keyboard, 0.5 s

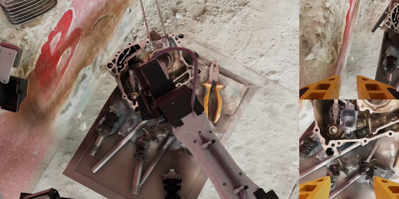R 21 891 252, -9 95 31, 96 1 27, 48. L -300 780 270, 14 83 54, 97 0 -26, 17. Camera 1083, 0 96 28, 100 0 0

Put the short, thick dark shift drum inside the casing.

R> r1 x1
